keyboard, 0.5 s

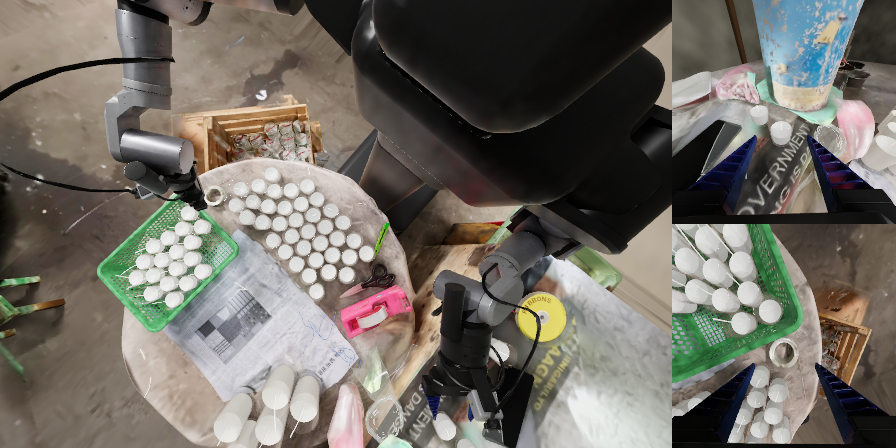R -394 759 166, -24 97 -9, -38 -1 92, 89. L 252 599 -358, -3 26 -97, -100 0 3, 74. Camera 869, 0 100 9, 100 0 0

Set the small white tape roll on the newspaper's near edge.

R> d2 f41 s1
